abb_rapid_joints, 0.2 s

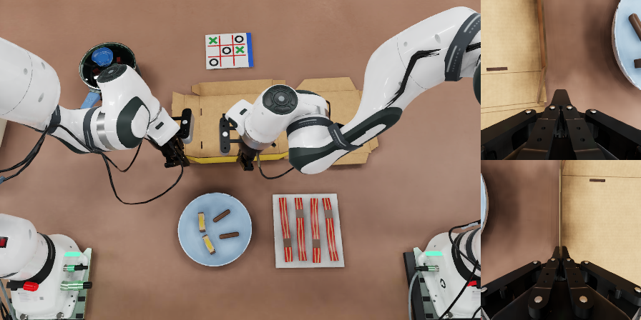R joints 15 42 43 -119 -51 156 0, 288 27 31, 2 24 -97, 100 5 4, 4. L joints -5 13 -41 -150 -39 158 81, 268 186 49, -23 -30 -93, -97 3 23, 0. Camera -108 16 1032, 36 1 -93, 0 -100 -1
T_ROB_R: MoveAbsJ [14.7,41.8,43.1,-119.3,-50.8,156.5,0.3], vmax, fine, tool0;
T_ROB_R: g_MoveTo 3.8;
T_ROB_L: MoveAbsJ [-4.7,13.0,-41.0,-150.2,-39.1,157.9,81.4], vmax, fine, tool0;
T_ROB_L: g_MoveTo 0.4;

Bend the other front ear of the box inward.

T_ROB_R: g_MoveTo 0.0;
T_ROB_L: MoveAbsJ [-6.2,18.4,-36.6,-144.7,-33.0,156.8,79.3], vmax, fine, tool0;
T_ROB_L: g_MoveTo 0.1;
